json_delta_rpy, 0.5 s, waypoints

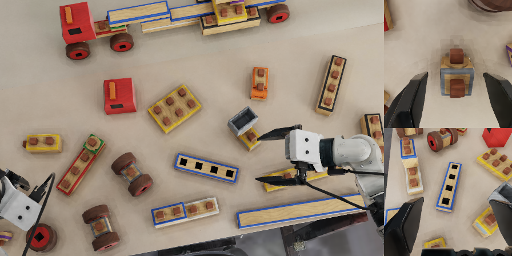R 270 -133 107, 13 85 -50, 99 -12 6, 69. L 252 340 34, 0 -3 -100, -76 65 -2, 55. Camera 70 17 929, 31 -3 -95, -10 -100 0

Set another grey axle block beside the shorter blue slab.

{"right": {"position": {"x": 0.3, "y": -0.1, "z": -0.1}, "rotation": {"roll": -0.3, "pitch": 0.1, "yaw": 0.4}, "grip": 0.87}, "left": {"position": {"x": -1.7, "y": 9.8, "z": -11.2}, "rotation": {"roll": 2.0, "pitch": 0.3, "yaw": 0.8}, "grip": 0.64}}
